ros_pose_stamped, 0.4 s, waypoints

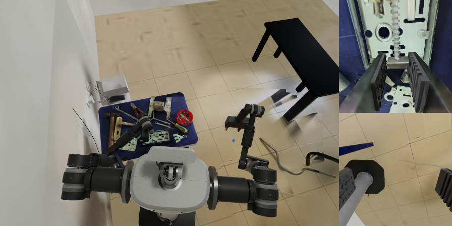R 482 -416 81, -1 3 -100, 1 -100 -3, 80. L 396 183 54, 0 -1 -100, -99 -16 0, 21. Camera -171 3 1401, 49 2 -87, 7 -100 2
right_pose: {position: {x: 0.4823, y: -0.4162, z: 0.0810}, orientation: {x: -1.000, y: -0.003, z: 0.003, w: 0.013}}
right_gripper: {position: 0.0800}
left_pose: {position: {x: 0.3964, y: 0.1833, z: 0.0541}, orientation: {x: 0.762, y: -0.647, z: 0.002, w: 0.002}}
left_gripper: {position: 0.0210}

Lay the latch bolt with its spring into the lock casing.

right_pose: {position: {x: 0.4843, y: -0.4181, z: 0.0820}, orientation: {x: -1.000, y: -0.002, z: 0.003, w: 0.013}}
left_pose: {position: {x: 0.3963, y: 0.1850, z: 0.0339}, orientation: {x: 0.763, y: -0.646, z: -0.001, w: 0.002}}
left_gripper: {position: 0.0000}
